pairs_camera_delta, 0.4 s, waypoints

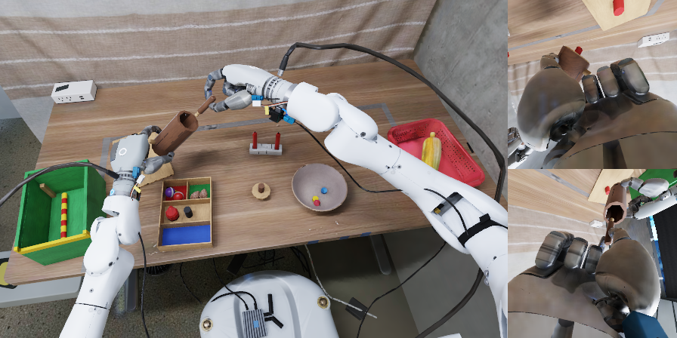R -104 -158 726, -67 41 62, 25 91 -33, 11, tips -44 -152 230, -44 -170 230, -20 -142 134, 1 -143 131, 21 -149 124. L -250 -65 856, 21 -10 97, -51 -86 3, 57, tips -71 133 220, -73 204 221, -32 149 122, -11 150 120, 9 156 113. Camera 850, 0 -54 -84

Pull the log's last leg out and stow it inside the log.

R: position x=-37 y=+21 z=+30 rotation rx=+0.1 ry=+0.2 rz=-0.2 grip=-11 thumb thumb_x=+0 thumb_y=+0 thumb_z=+0 index index_x=+0 index_y=+0 index_z=+0 ring ring_x=+0 ring_y=+0 ring_z=+0 | L: position x=+0 y=-1 z=-1 grip=-43 thumb thumb_x=+0 thumb_y=+0 thumb_z=+0 index index_x=+0 index_y=+0 index_z=+0 little little_x=+0 little_y=+0 little_z=+0
